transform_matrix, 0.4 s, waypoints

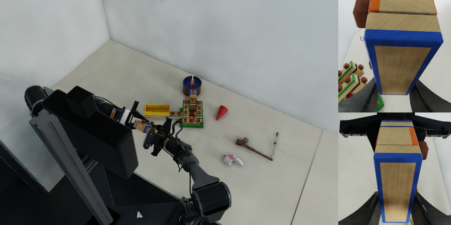R 166 -4 209, 35 83 -43, 77 2 64, 31. L 186 55 183, 33 -87 -37, -77 -2 -64, 31. Camera -346 -411 1176, 51 33 -79, 53 -85 -1
right matrix: -0.540 0.768 0.345 0.166 0.555 0.016 0.832 -0.004 0.633 0.641 -0.434 0.209; gripper: 0.031
left matrix: -0.553 -0.767 0.326 0.186 -0.489 -0.017 -0.872 0.055 0.674 -0.642 -0.365 0.183; gripper: 0.031

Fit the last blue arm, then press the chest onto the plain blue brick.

right matrix: -0.544 0.768 0.337 0.165 0.543 0.017 0.839 -0.003 0.639 0.640 -0.427 0.210; gripper: 0.049
left matrix: -0.549 -0.769 0.327 0.185 -0.486 -0.024 -0.874 0.055 0.680 -0.639 -0.360 0.184; gripper: 0.000
